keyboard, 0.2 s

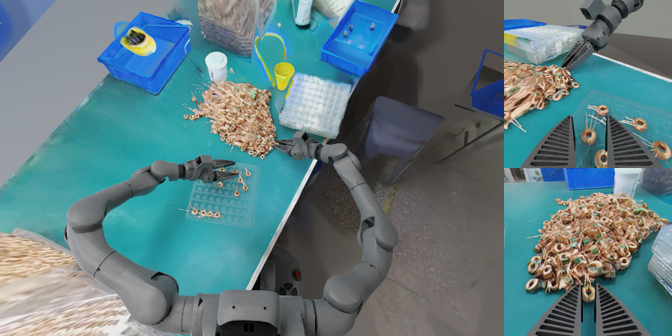R 139 1123 651, -65 59 48, 60 0 80, 18. L -67 1100 508, 82 50 27, 32 0 -95, 49. Camera 1143, 1 91 42, 100 -1 0

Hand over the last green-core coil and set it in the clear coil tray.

R> a1 r12 s5 x9
